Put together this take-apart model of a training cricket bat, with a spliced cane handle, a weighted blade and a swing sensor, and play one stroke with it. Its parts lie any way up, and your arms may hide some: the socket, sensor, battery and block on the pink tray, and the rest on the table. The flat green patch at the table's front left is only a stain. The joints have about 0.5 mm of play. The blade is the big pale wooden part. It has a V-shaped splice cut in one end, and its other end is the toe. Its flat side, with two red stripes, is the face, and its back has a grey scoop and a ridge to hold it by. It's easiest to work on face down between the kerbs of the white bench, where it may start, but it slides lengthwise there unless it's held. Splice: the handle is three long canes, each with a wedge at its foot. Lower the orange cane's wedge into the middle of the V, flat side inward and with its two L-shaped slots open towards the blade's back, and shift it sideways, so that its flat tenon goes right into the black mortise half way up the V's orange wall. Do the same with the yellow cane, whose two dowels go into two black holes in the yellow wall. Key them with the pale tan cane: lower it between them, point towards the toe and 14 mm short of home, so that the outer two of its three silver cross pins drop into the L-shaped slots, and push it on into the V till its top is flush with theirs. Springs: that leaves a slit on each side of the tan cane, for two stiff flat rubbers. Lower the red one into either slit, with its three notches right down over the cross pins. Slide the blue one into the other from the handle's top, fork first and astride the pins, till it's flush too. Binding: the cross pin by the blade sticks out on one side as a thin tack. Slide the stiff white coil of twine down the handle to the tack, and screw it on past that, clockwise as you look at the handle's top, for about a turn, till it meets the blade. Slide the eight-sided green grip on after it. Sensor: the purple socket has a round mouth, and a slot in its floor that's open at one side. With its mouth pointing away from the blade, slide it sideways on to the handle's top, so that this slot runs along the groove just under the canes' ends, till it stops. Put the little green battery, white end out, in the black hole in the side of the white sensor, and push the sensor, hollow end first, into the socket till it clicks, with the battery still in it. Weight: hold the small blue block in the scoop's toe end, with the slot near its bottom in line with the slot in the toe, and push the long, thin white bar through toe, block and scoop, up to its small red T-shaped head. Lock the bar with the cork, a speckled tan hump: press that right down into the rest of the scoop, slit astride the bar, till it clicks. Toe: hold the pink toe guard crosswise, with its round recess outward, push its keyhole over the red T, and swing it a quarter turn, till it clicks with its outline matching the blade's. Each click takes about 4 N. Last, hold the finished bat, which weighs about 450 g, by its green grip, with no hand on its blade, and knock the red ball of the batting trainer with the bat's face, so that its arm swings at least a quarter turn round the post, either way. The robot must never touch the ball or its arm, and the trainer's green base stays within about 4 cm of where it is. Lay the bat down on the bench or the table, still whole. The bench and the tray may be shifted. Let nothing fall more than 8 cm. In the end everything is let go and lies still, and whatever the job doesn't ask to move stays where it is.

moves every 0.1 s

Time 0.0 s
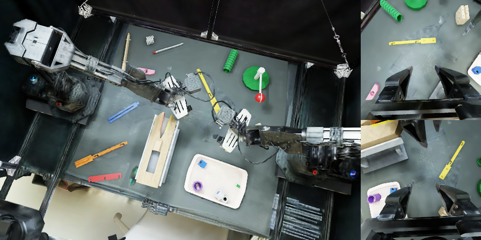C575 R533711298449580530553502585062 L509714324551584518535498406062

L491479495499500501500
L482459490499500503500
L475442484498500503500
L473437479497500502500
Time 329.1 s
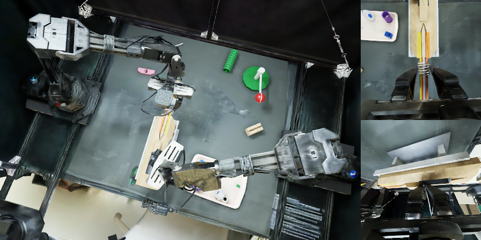C575 R477702272462587532448509415000 L489706313488586451403500523033

R503500505 L498501497
R503500505 L498501497
R503500505 L498501497
R503500505 L498501497
R503500505 L498501497
R503500505 L499501498
R503500505
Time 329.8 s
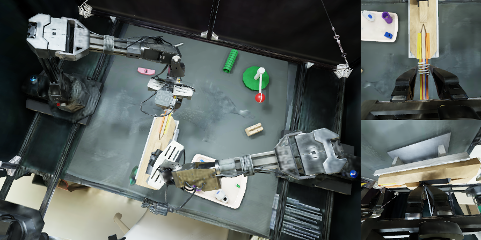C575 R478702272462587532449509415000 L489706313488586450403500523033

R503501505
R502500505
R502501505
R501501505
R501501505
R501501505 L499501500
R501501505 L499501500500500500509
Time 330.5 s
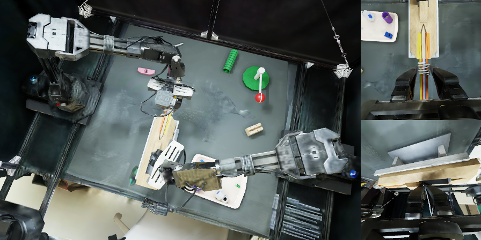C575 R478702272462587532449509415000 L489706313488586450403500523033

R501501505
R501501504 L499501500500500500514
R501501504 L500500500500500500507
R501501503 L501499502503500499500
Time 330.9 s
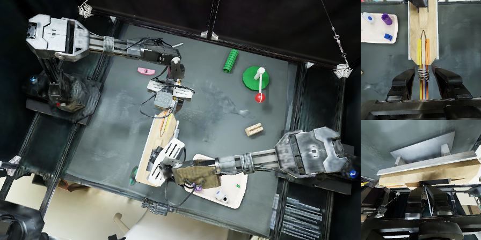C575 R478702274464587533447510416000 L489706311488586450403500524042

R500501496 L502498506507500498500
R499500493 L502496508514500496500
R499500493 L503494508519501495500
R499500493 L508495508517501495500
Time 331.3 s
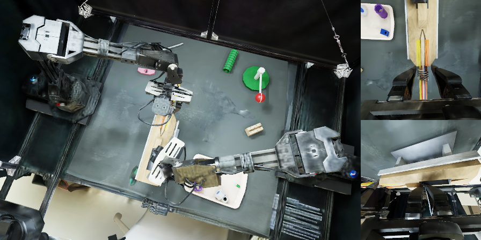C575 R478703275464587533447510416000 L488706312489593464403498525041

R499500493 L512496509513501495500
R499500493 L512501508507500496500
R499500493 L511506507504499497500
R499499493 L509511505
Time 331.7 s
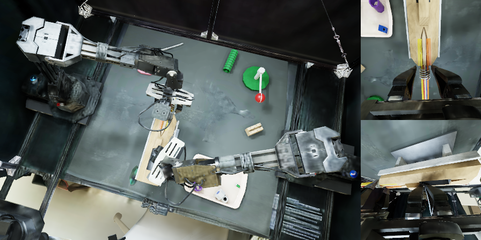C575 R479703275464587533447510416000 L490705312492596472404500527041

R499499493 L507516503
R499499494 L503520502
R499499494 L501522500
R499499494 L497519503
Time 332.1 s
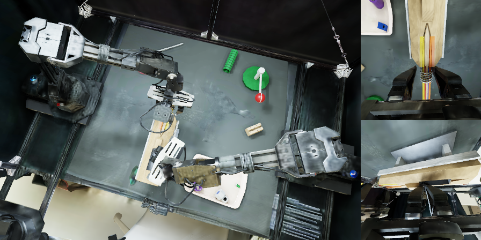C575 R478703275464587533447510416000 L491709312494596473403501525040

R499499494 L494515505
R499499495 L490510509
R499499495 L489505511
R499499495 L494496510
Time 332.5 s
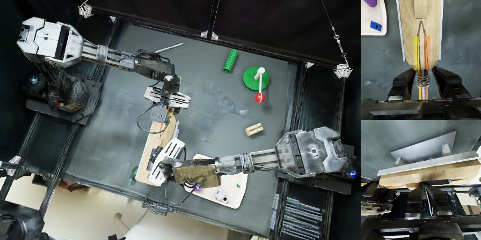C575 R478703275464587533447510416000 L488712312493596472403500526040

R499499497 L498489508
R499499497 L499487505
R500499497 L500484503
R500499497 L501483502
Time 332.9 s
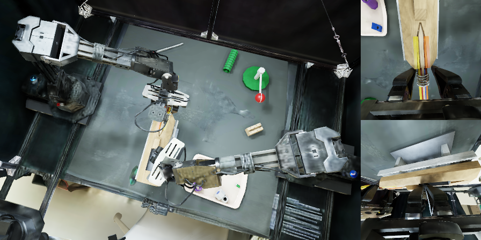C575 R478702274463587533448510415000 L486708312492596472403499525040

R500500497 L502482501
R500501497 L507486501500500499514
R500501498 L509492500500500499514
R500501498 L511496500500500499508
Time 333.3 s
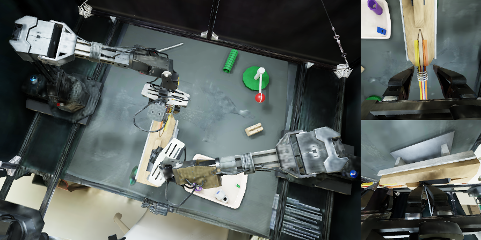C575 R478702274463587533448510415000 L487704311492596472404500527054

R500501498 L509500503
R500501498 L508502505
R500501498 L506504506
L505504506
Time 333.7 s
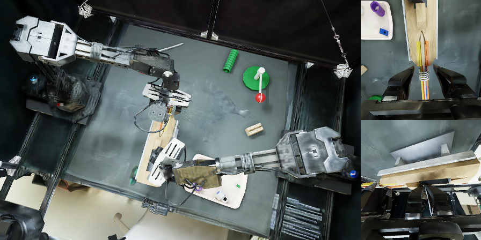C575 R478702274463587533448510415000 L488703310493596472404500527054

L505504506
L505504506
L505504506
L505504506
L505504506
L504503506
L503501505
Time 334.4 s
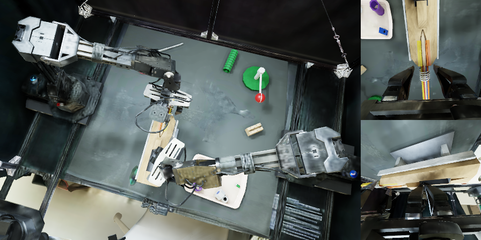C575 R478702274463587533448510415000 L488704311492596472404500527054

L502501504
L501500504
L501500504
L501500503
L501500503
L501500503
L501500503
hold
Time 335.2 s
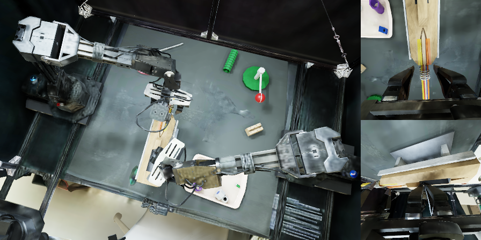C575 R478702274463587533448510415000 L489704311492596472404500526054

hold
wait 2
L500501505500499500492
L501502509500499500492
L501502513500499500487
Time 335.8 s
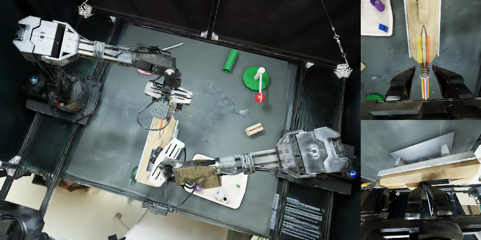C575 R478702274463587533448510415000 L489704313493596472403500525045

L501502514500499500491
L505502509
L509503504
L507507499
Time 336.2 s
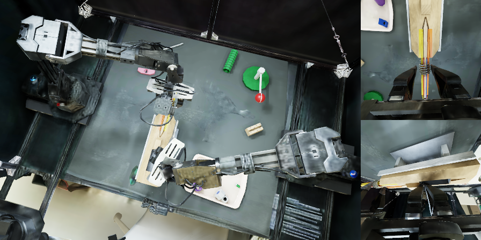C575 R478702274463587533448510415000 L491705316493596472403500523038

L503511497
L501516495
L501520494
L499522493
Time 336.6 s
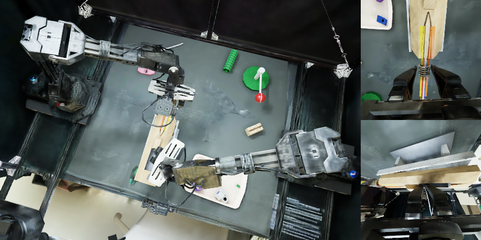C575 R478702274463587533448510415000 L492709317493596472403500522039

L498518492
L493512495
L487507499
L486502501
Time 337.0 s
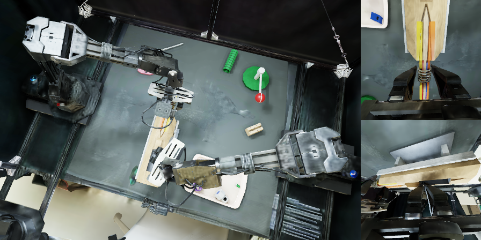C575 R478702274463587533448510415000 L490713316493596472403499523038

L486497504
L490490501
L493485499
L494483497
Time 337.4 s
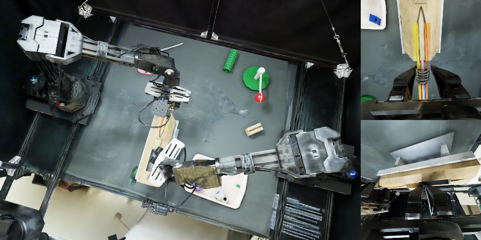C575 R478702274463587533448510415000 L488712317493596472403500524038

L495481496
L496480495
L497479495
L500483494500501499516
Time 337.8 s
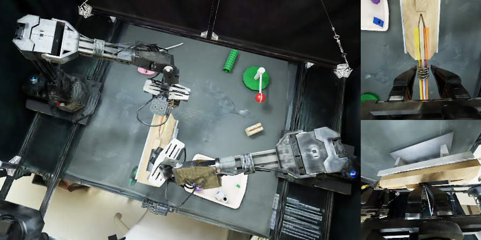C575 R478702274463587533448510415000 L488707317493596472403499523042

L503488493500501499516
L505493492500501499509
L504495493
L500498494
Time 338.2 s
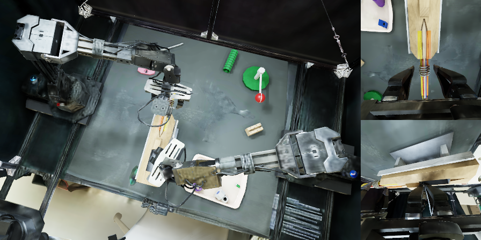C575 R478702274463587533448510415000 L489704316494596472403501523053

L499500495
L499500495
L499500495
L498500495
L498501495
L498501495
L498501495
L498501495
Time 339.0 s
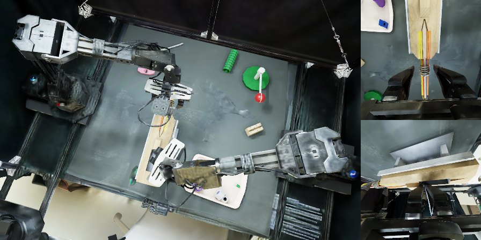C575 R478702274463587533448510415000 L489704316494596472403501523054

L498501495
L498501497
L498501498
L499501500
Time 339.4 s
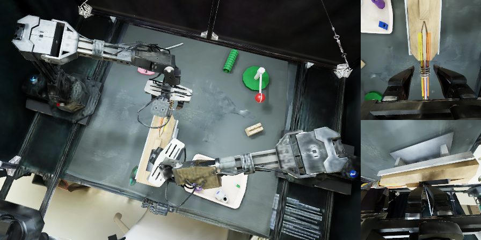C575 R478702274463587533448510415000 L489704315494596472403501524054

hold
L499503503500501501494
L500504507500501501494
L500505509
L501504510500500500493
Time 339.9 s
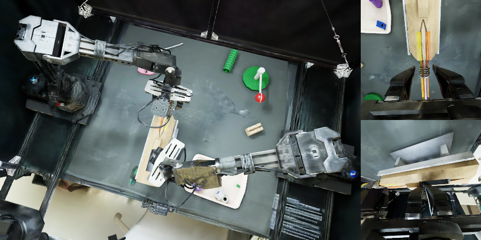C575 R478702274463587533448510415000 L489706315493596472403500525047

L501504511500499500493
L501505511
L501504510
L500504507500500500495
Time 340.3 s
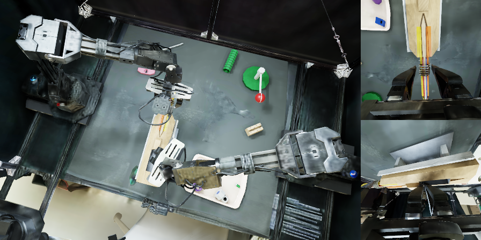C575 R478702274463587533448510415000 L490706317493596472403500524041

L499504505500500500495
L498504504500500500486
L498503503500500500488
L498503503500500500493
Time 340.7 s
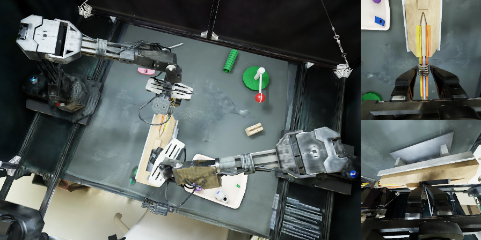C575 R478702274463587533448510415000 L490707318493596473403500524033

L498502503499500500493
L499502503499500500493
L499502504
L499501504
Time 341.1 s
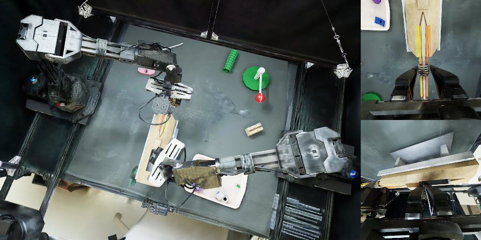C575 R478702274463587533448510415000 L490707318493596472403500525033

L499501504
L499501504
L499501504
L499501504
L499502503
L499501503
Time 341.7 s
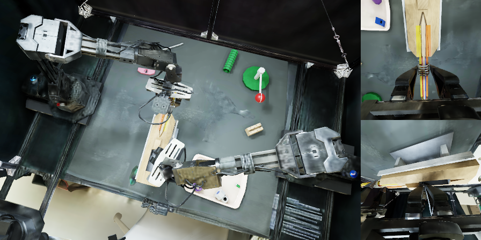C575 R478702274463587533448510415000 L490707318493596472403501525033

L499501503
L498501502
L498501500
L498501499
L498501497
L497500496
L497501495
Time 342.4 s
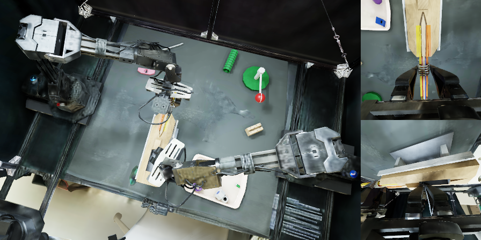C575 R478702274463587533448510415000 L490707318494596472403501524033

L497501494
L497501493
L496501491
L496501489
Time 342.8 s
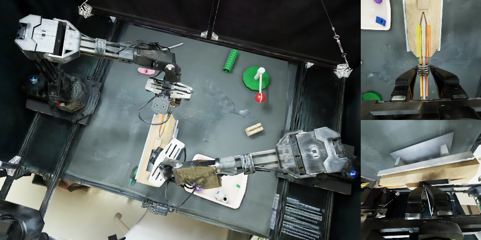C575 R478702274463587533448510415000 L490707318494596472403501523033

L496501490
L496501490
L496501490
L496500490
L496501490
L496501490
L496501489
L496501489
L496501489
L496501490
L496501490
L496500491
L497500493
L497499493
L497499495
L498498496
L498498497
L498498496
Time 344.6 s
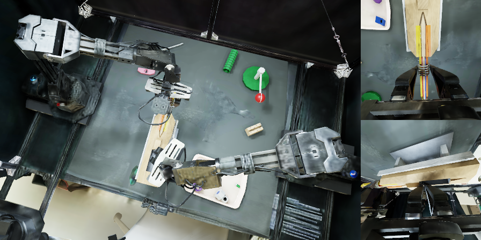C575 R478702274463587533448510415000 L489707318494596472403501523033

L499497495
L499497495
L499497494
L499497494
L499497494
L499497494
L499497494
L499497494
L499497494
L499497494
L500497495
L500498497
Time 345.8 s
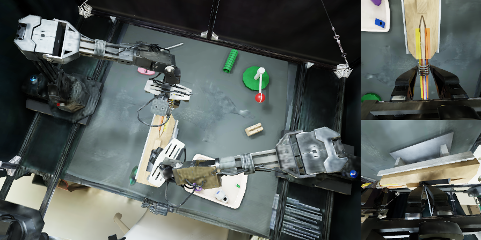C575 R478702274463587533448510415000 L489707316493596472403500524033

L500498499
L501498500
L501498501
L501498501
L501498501
L501498501
L501498501
L501498501
L501499501
L501499501
L501499501
L501499501
L501499501
L501499501
L501499501
hold
L500499499
L500499498
L500500497
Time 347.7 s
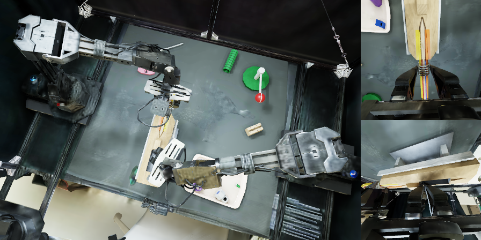C575 R478702274463587533448510415000 L489707316493596472403500524033

L499499496
L499499495
L498500494
L499501495
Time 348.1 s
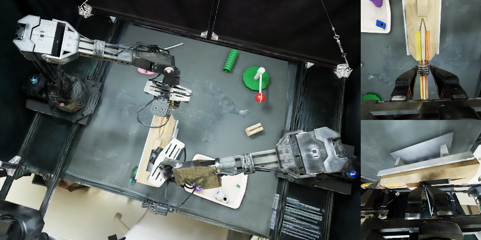C575 R478702274463587533448510415000 L489706315493596472403500524033

L498501496
L498501497
L498501497
L498501497
L498501497
L498501497
L498501497
L498501497
L498501498
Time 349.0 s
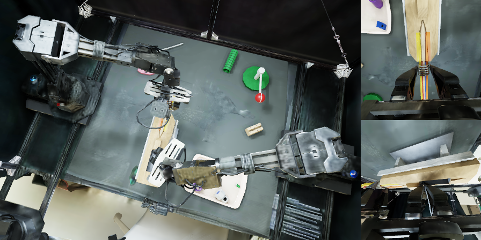C575 R478702274463587533448510415000 L489706314493596472403500524033

hold
hold
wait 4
L500500500500500501514
L500501500500500501509
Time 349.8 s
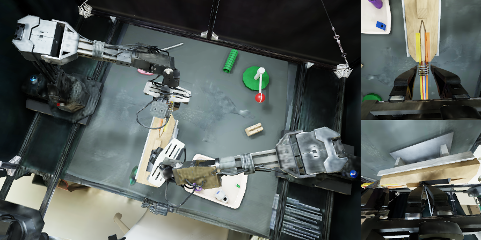C575 R478702274463587533448510415000 L488706314493596472403500524040

hold
L502500502
L502500502
L502500502
L502500502
L502500502
L502500502
L502500502
L502500502
L503499506
L504498510
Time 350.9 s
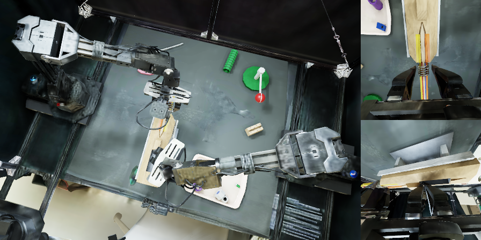C575 R478702274463587533448510415000 L488706314493596472403500525042

L506498511
L508500510
L508505506
L507510502
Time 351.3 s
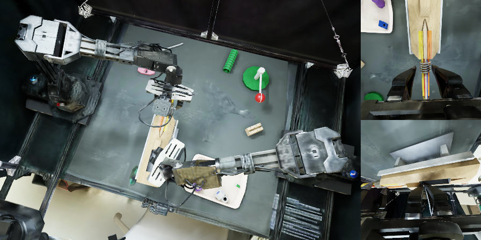C575 R478702274463587533448510415000 L490705315493596472403500524042

L504514501
L503517501
L502519501
L501521500
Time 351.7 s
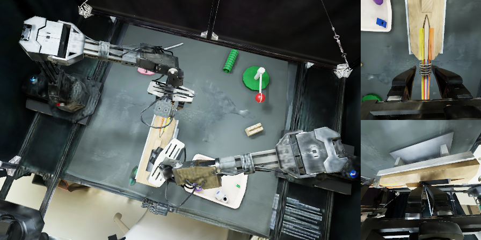C575 R478702274463587533448510415000 L491709315493596472403500524043

L496518501
L492515502
L487510503
L484504504
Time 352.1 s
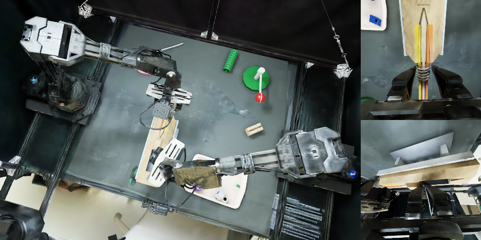C575 R478702274463587533448510415000 L488713315492596472403499524042

L489495504
L494489502
L496485501
L497483501
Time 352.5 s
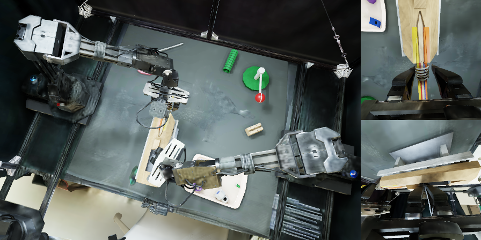C575 R478702274463587533448510415000 L487710316493596472403499524042

L498482501
L500483501
L506488500
L512493498
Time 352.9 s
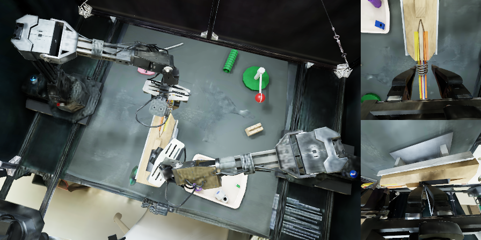C575 R478702274463587533448510415000 L488705315493596472403500524042

L512500498
L509508497
L505513497
L502516497
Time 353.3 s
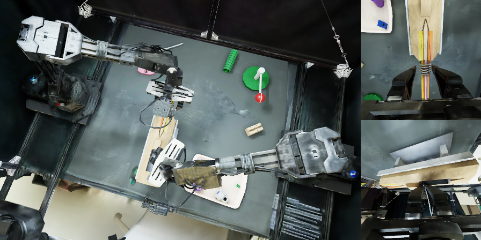C575 R478702274463587533448510415000 L490707315493596472403500524042

L501518497
L501521497
L497518498
L493515499
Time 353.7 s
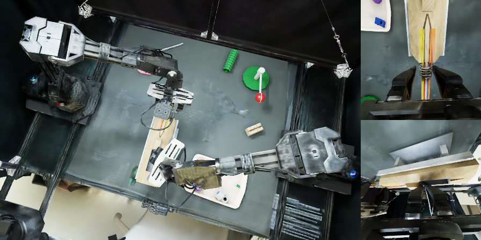C575 R478702274463587533448510415000 L490711314494596472403500523043

L488511501
L484507502
L488496502
L493489501
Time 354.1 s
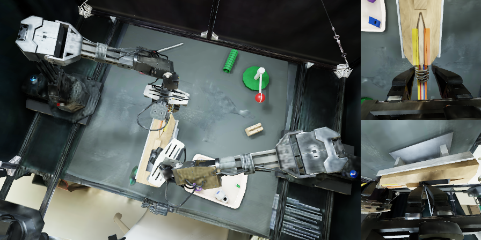C575 R478702274463587533448510415000 L487712314493596472403500523042

L496486500
L496484500
L497482499
L498482499
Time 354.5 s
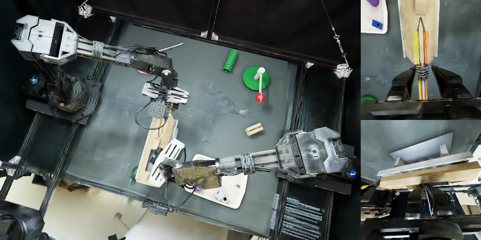C575 R478702274463587533448510415000 L486707314493596472403500523043

L502486498500501500512
L505492498500501500512
L507496498500501500507
L505500499
